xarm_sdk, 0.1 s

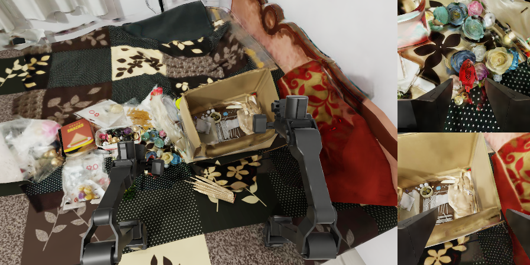R 353 -257 289, 75 -1 -66, -1 -100 1, 86. L 294 237 82, 58 -16 -80, -20 -98 5, 40. Camera -129 18 975, 53 0 -85, -2 -100 -1
right.set_servo_cartesian([352.9, -256.8, 289.0, 179.1, -48.4, 0.2])
right.set_gripper_position(850)
left.set_servo_cartesian([294.0, 236.7, 82.4, 176.5, -36.6, -9.2])
left.set_gripper_position(400)

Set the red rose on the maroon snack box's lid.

right.set_servo_cartesian([352.9, -256.8, 289.1, 179.1, -48.4, 0.1])
left.set_servo_cartesian([298.7, 236.6, 81.4, 175.1, -35.7, -8.9])
left.set_gripper_position(402)
